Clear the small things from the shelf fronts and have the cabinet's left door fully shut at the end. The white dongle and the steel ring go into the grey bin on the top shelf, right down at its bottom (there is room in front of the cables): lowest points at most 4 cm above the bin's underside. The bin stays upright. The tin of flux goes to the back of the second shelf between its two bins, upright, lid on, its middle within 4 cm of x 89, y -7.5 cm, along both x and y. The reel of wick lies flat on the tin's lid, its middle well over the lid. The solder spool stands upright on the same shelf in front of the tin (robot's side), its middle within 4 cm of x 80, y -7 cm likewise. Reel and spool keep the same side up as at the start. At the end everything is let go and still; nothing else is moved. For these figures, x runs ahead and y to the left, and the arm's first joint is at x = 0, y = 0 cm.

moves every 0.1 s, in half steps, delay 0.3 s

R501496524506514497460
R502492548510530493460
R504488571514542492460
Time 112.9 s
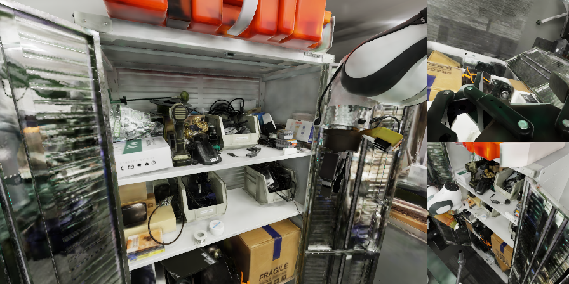C512 R573557349483597486429478434086e632455255

R506486585516546488466
R509484594517548486475
R509484596516550485484
R509486596516550485494
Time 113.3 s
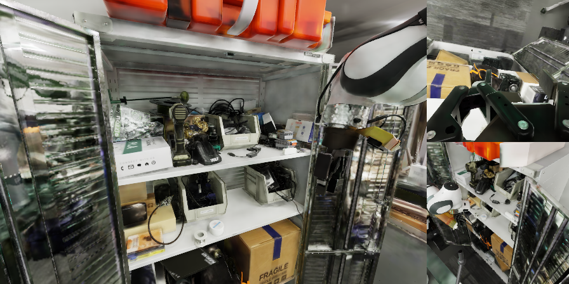C512 R572556355483598493418482445055e630455255

R507486598517550483500
R507484598519550485500
R506484596517552486500
R506484596517552486500
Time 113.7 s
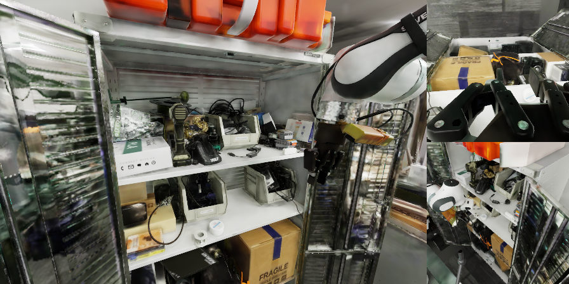C512 R573554367488599505406490466039e626454258

R507484598517552486500
R506484599517550486500
R505484598517550486500
R503484599517550486500
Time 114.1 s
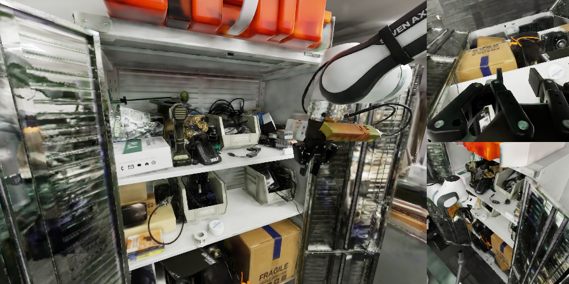C512 R574552379497599515400498491039e621453264

R505482601517550486500
R503482602517550489500
R505482601517552489500
R505484598516552488500
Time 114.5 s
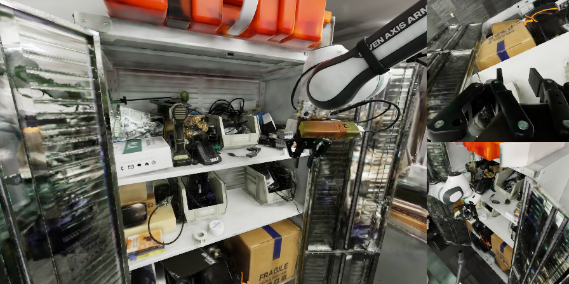C512 R575550391507597523401504516039e617453271

R506482596514552486500
R506482594514552486500
R506480596514552486500
R507480595514552486500
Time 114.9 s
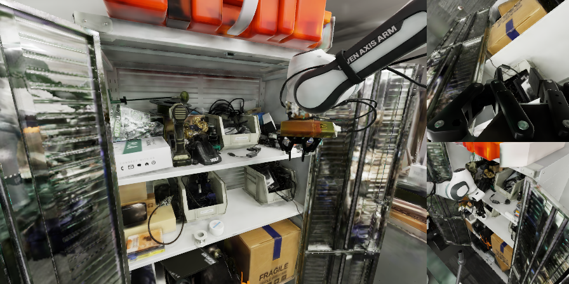C512 R575548403518594528409505540039e612455280

R506480596514552486500
R505480595514552486500
R502480595516552488500
R498484571512538489500
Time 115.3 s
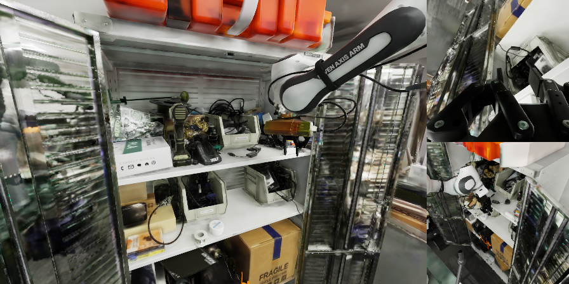C512 R576546415530591529422506562039e608458291

R497484566510536490500
R500484561510534490500
R501480559510534490500
R500484547507524490500
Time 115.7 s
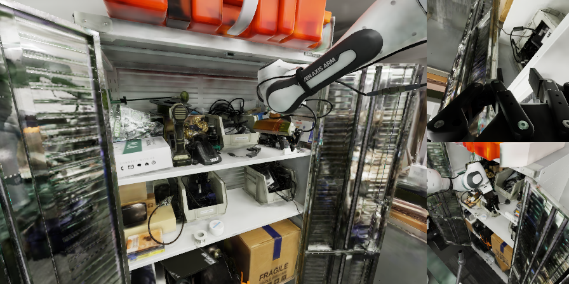C512 R577545425539588528437504578039e604463302

R500486541507522490500
R501486535506520492500
R502484534506518492500
R502484531506516492500
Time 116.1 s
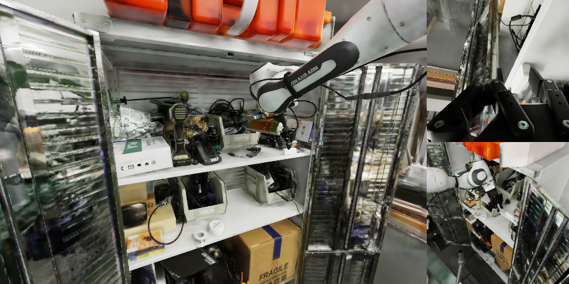C512 R577544432545586526448502585039e601467309

R502484531506516492500
R502484528506516492500
R501484527503516492500
R501486521503512492500
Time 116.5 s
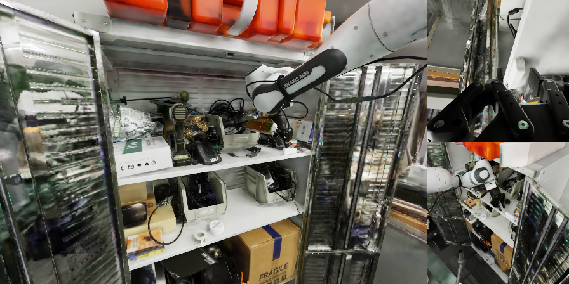C512 R577543435548584524454501589039e599470313

R500488517502508493500
R501488513503506494500
R504488507502504496500
R504486504502504496500
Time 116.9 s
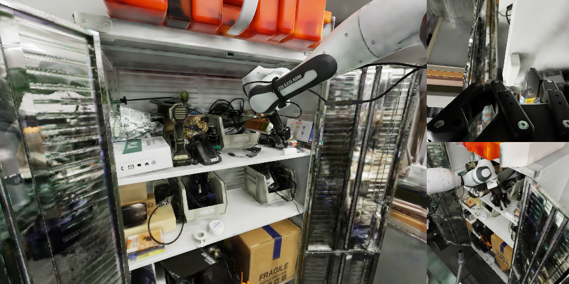C512 R577543438550583523459500591039e597473316

R503486503500504494500
R501490501
R500496503
hold
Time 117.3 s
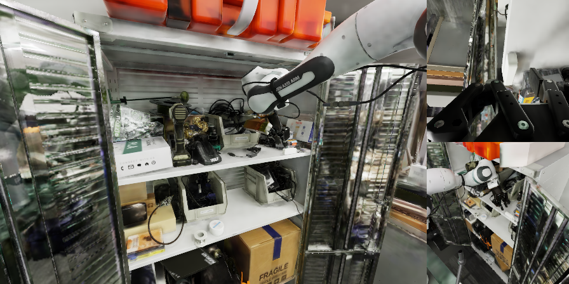C512 R577542438551583522460500592039e596474317

hold
hold
hold
hold
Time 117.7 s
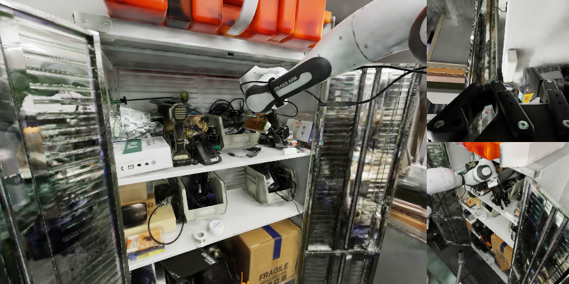C512 R577542439553582522461501592039e596475317

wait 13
R510516502
R517530506500502500500
R518534508
R522540512
R521540516
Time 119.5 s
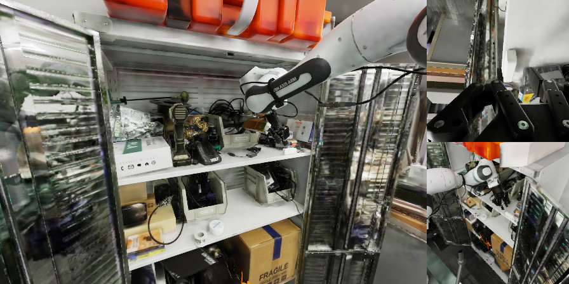C512 R578542439553582522461501592039e596475318

R518540519
R512532519
R509528519506500503500
R509526519506500503500
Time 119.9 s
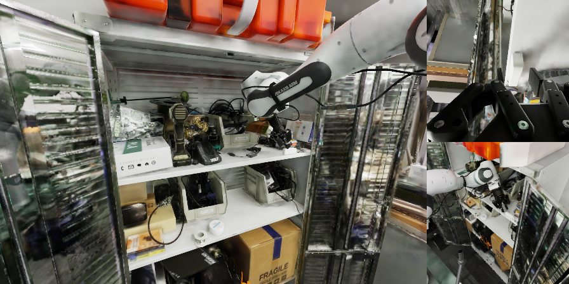C512 R581546439554582520462503592039e596475318

R511528520506500503500
R512528519
R514530520
R509526519
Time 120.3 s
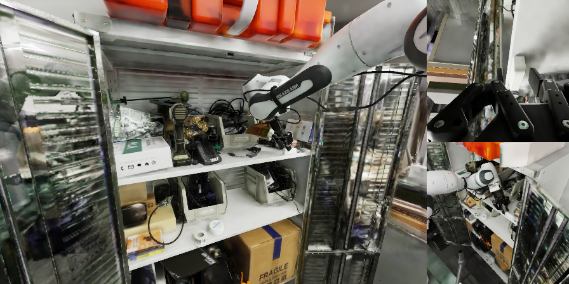C512 R582548439554582520462503593039e596476318

R505520517
R502516517
R501514516
R501514516
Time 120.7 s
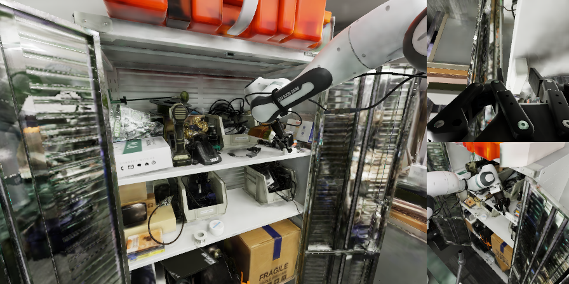C512 R584551440554582520463503593039e597476319

R501514516
R504512513
R503508509
R501504504
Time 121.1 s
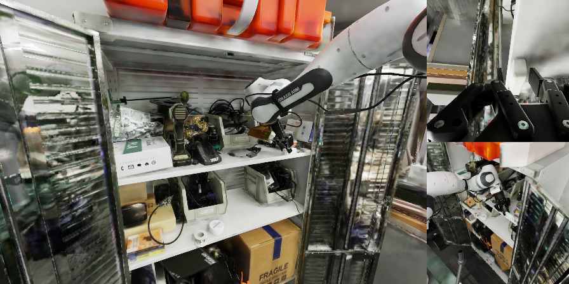C512 R583551441554582521462501593039e597476319

hold
hold
hold
hold
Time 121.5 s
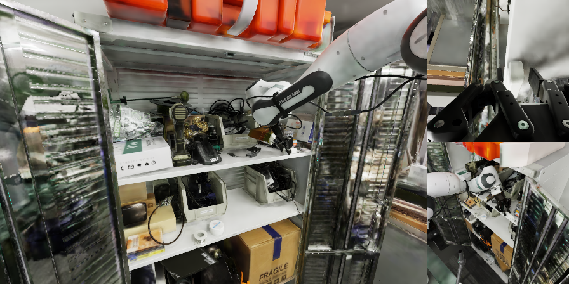C512 R584553442553582522462500593039e597476319

R499498499500500500460
R499498499500500500460
R499498499500500500463
R499498499500500500472
R497480489500500500482
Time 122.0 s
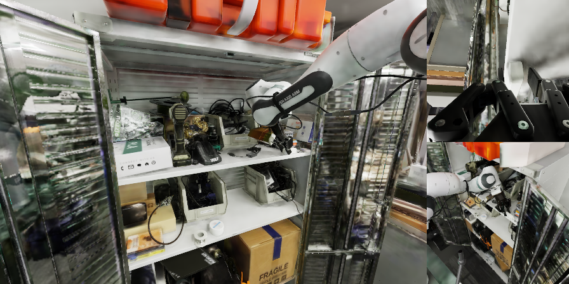C512 R584553442553582522462500593027e597476320

R498462477500500500484
R492448469500490494484
R487440460500480492484
R484444454499468484490
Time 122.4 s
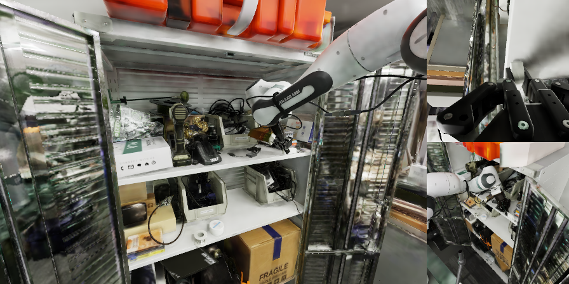C512 R584552442553582522462500593016e597476319

R481450454499458482490
R483456456498452480490
R486460456499450479490
R487462457499450479490
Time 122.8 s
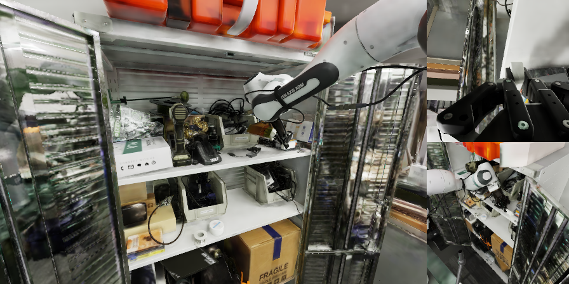C512 R580544439555578530452500588016e598471314

R488462456498450477490
R488460456498450477490
R487460457498450477490
R487458457499450479490
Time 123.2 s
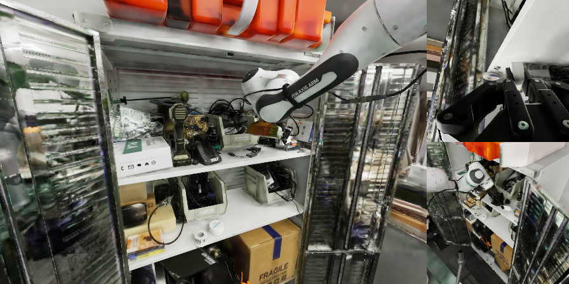C512 R577539436554572544433505574016e600466305

R488458459499452479490
R488458459501452477490
R487458460499452476490
R492470466477434453490
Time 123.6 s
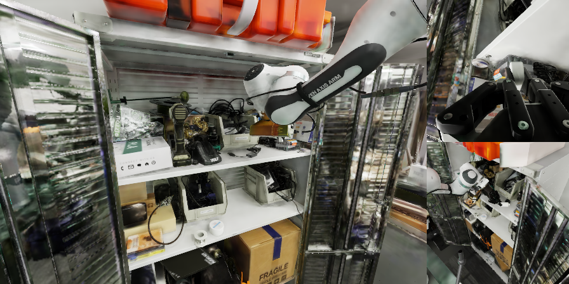C512 R573533433548566557418512556016e603461297

R501480472458420427490
R508488482446412411490
R509492489457432428490
R507494493452428424490
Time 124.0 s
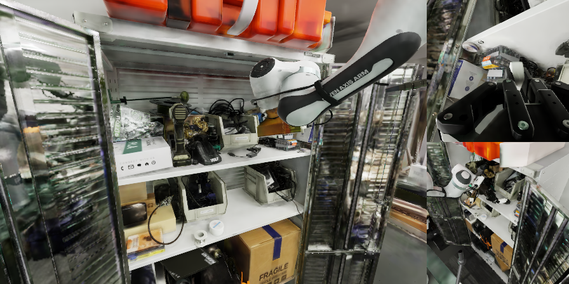C512 R570529429542562566409532528016e606458291

R506492494447420415490
R504492496442412407490
R504490496455432427490
R504490496454428422490
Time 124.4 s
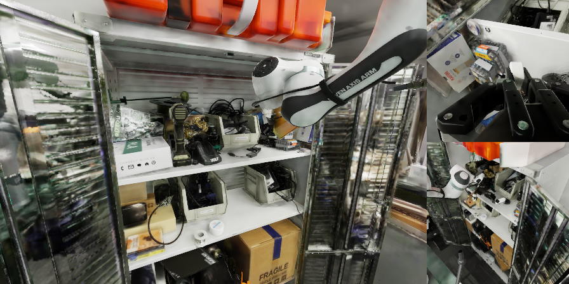C512 R570529428542562566427567484016e607457289

R504490496447420412490
R504490496442412407490
R504490496455432427490
R504490496452428424490
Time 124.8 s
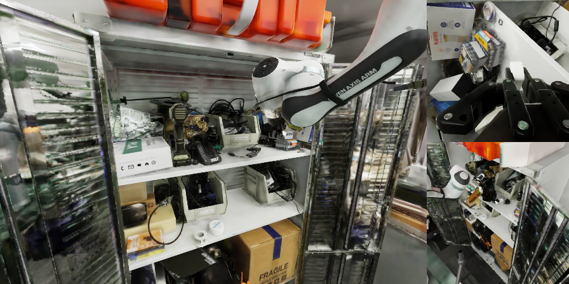C512 R571530428542562566472578444016e607457289

R504490496447420415490
R504490496442412407490
R504490496455432427490
R482482498473444448490
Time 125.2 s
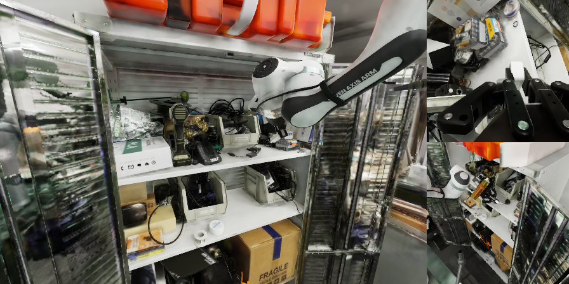C512 R571530428542562566527561426016e607457289

R459476500487450466490
R439470500494450473490
R432466498496450476490
R431464500496450479490
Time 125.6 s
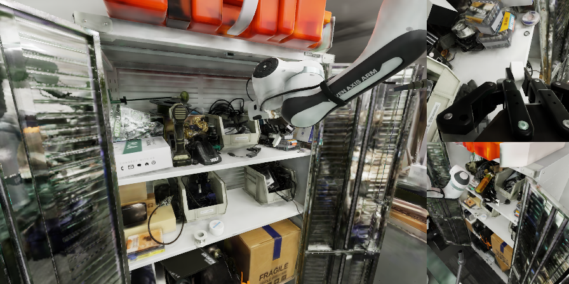C512 R568529429539561569566533433016e607457289

R431464500498450480490
R434464500498450480490
R435464501499450479490
R432464501499450479490
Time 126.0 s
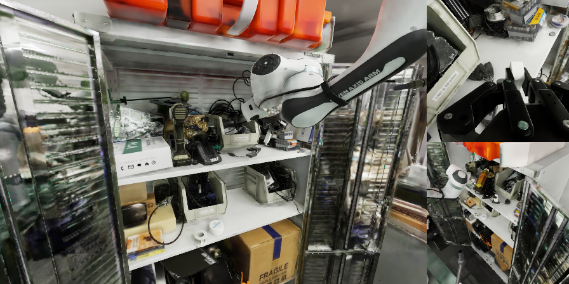C512 R556525430527559576584524452016e607457288

R431464502499452479490
R431462505499452479490
R428462508501452480490
R450468509500466486490
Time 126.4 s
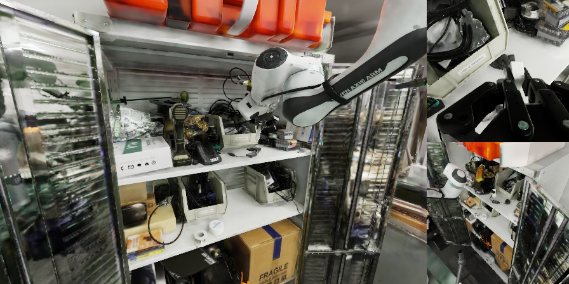C512 R545522430512558581596515475016e607457288

R453472512499470487490
R454476513497472489490
R452476516496472490490
R463482516497480494490
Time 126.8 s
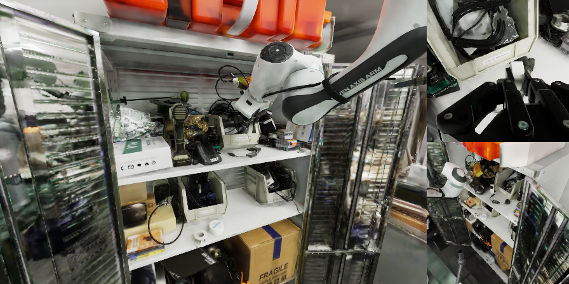C512 R537518429501557582600505496016e607457288

R466486519497482494490
R467490518497484497490
R468490519497484497490
R468488519497486497490
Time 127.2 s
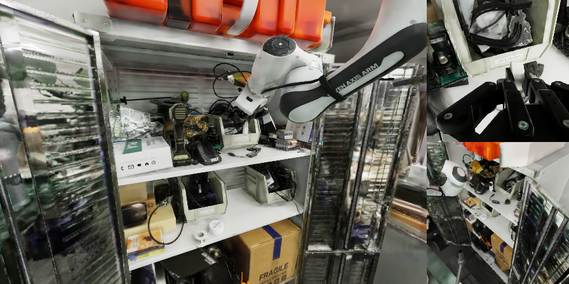C512 R532516429494557582600500508016e607457288

R471488519497486497490
R471488519497488497490
R471488519497488497490
R477490519499490499490
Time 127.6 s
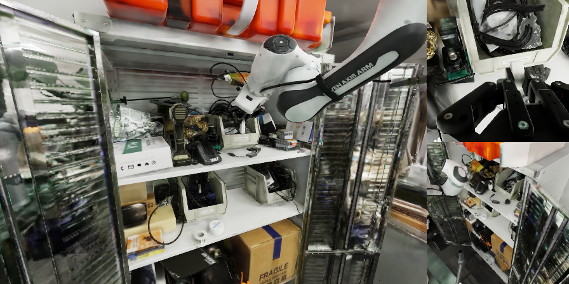C512 R528515429489558581599498515016e606457289

R484490518499494501490
R490492518
R492494518
R492494518
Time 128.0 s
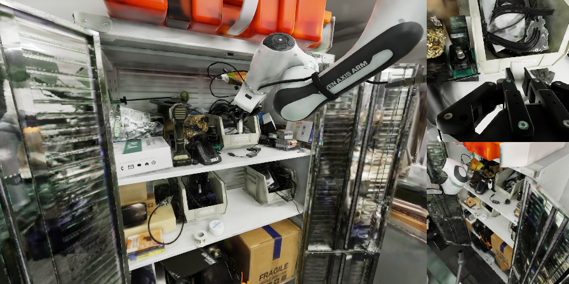C512 R526514429486559580598495520016e606458290

R492494518
R494494517
R497496514
R498498507
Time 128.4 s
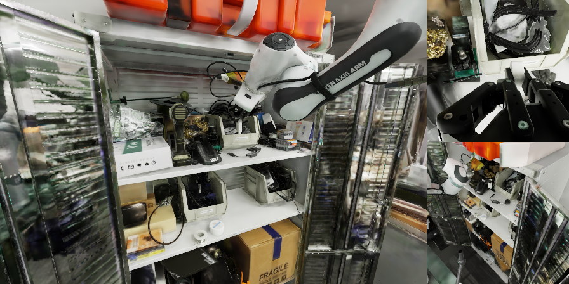C512 R525514430486559580598496520016e605458291

hold
hold
R502500496
R502500496
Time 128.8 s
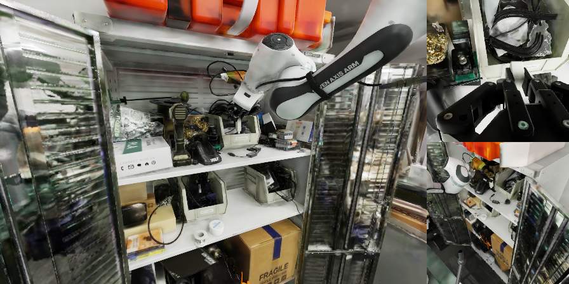C512 R525514432485559579598497521016e605458292

R503500497
R503500497
R503500497
R503500497
R503500497
R503500497
R502500496
R502500496
R502500496
R503500497
R503500497
R503500497
R503500497
R495498527
R486496555
R478494584
R477498577
R471502591
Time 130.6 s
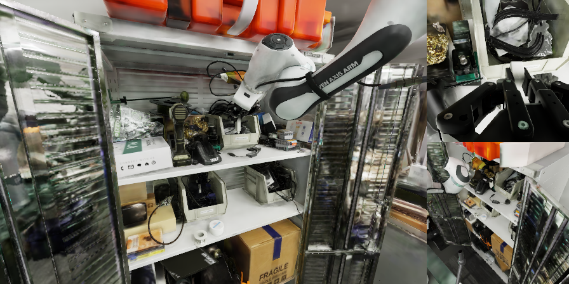C512 R525513433485559579598497521016e604459293

R465504600
R462500611
R467502590
R470506581
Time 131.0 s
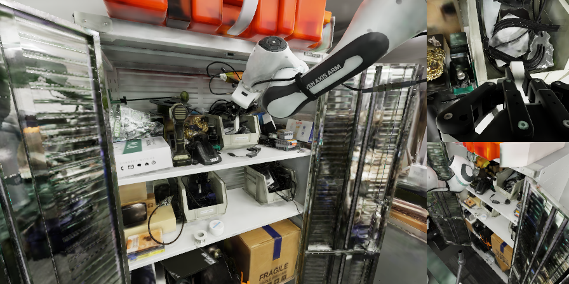C512 R523512442484559579598498521016e602462300

R471510571
R477512552
R482516536
R488524520
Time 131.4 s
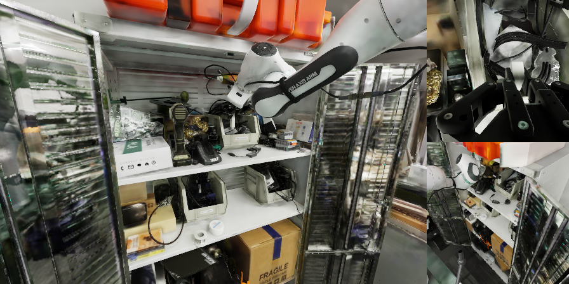C512 R520512452484559579598498521016e598467307

R493530510
R494532503
R497536497
R499540490
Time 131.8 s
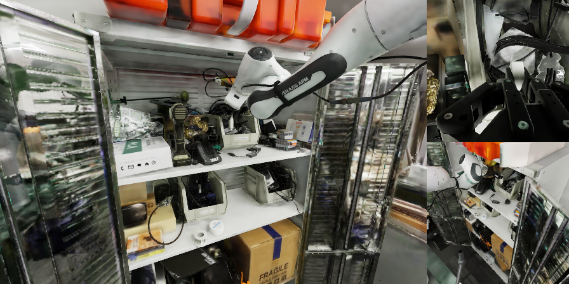C512 R519514455484559579598498521016e597469310

R500540486
R500540489
R500538489
R500536492
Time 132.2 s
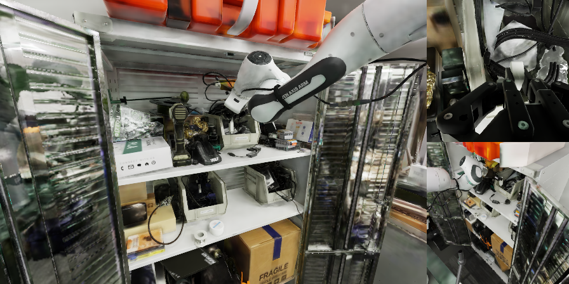C512 R520519454485560579598497521016e597470311

R497536494
R496528496
R494530497
R492530497
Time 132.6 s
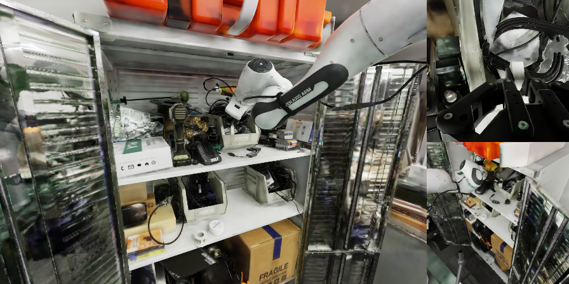C512 R520524453485560579598497521016e597470311

R492534497
R492530497
R492532500
R492532500
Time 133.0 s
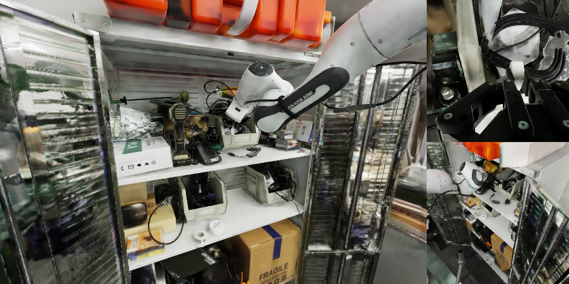C512 R521526453485559579598497521016e597470311

R492532500
R490526501
R490520501
R490514501
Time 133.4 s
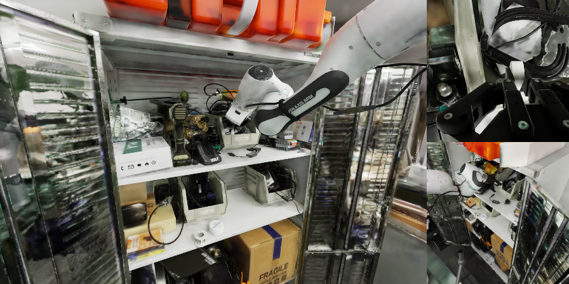C512 R521529453485560579598497521016e596470311

R490510501
R490510501504500499514
R490508501503500500511
R493506501501500499511
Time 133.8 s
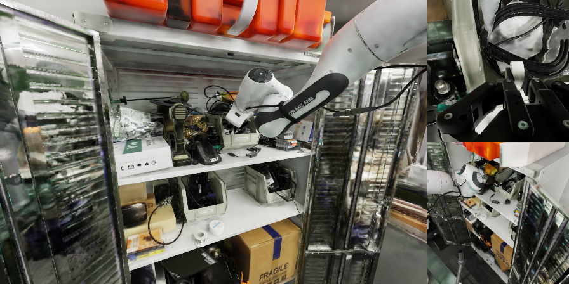C512 R521530453485560579598497521016e596470312

R496502504
R500498506
R500496506
R500496506
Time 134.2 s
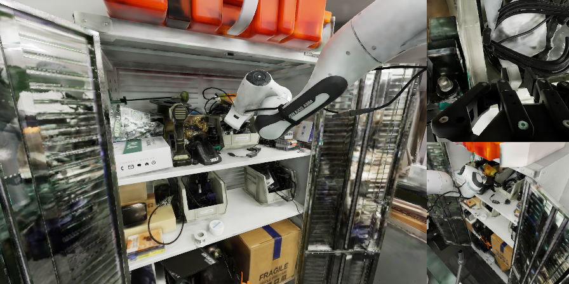C512 R520532452485559579598497521027e595471312

R498496504
R498496504
hold
hold
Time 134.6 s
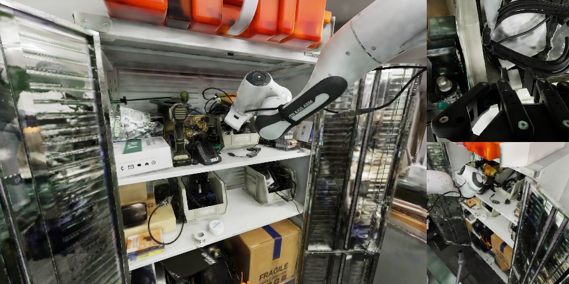C512 R520531453485559579598496521027e595471312

hold
hold
hold
hold
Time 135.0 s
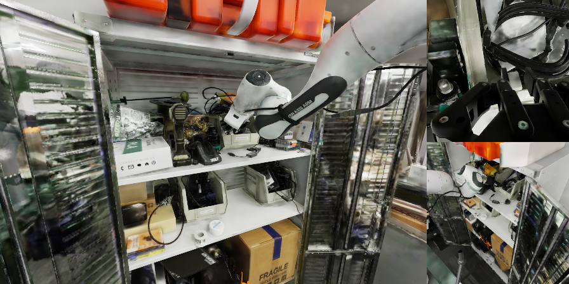C512 R520531453485559580598496521027e595471312

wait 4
R506488472
R511476445
R515470428
R535466409501504501500
R554468397501506501500
R557478410500508500500
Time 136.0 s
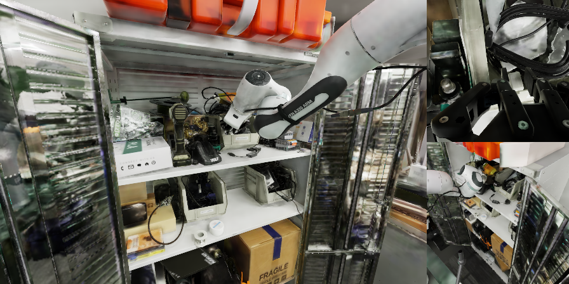C512 R519529451485558580598496522027e596469310

R580492421504512502500
R595502435508516500500
R596510444510516502500
R603516455510518502500
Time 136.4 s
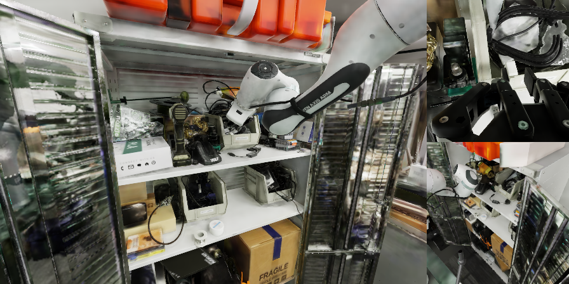C512 R523524442486556582598495520027e599464303

R606518460511518503500
R608518463514520503500
R584514464510516504500
R584514464510516504500
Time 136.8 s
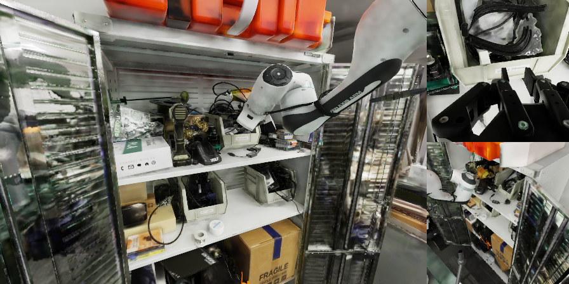C512 R536526440493549587599493512027e603461297

R587514464513516505500
R600518466515518505500
R581516467511514503500
R583518468510514504500
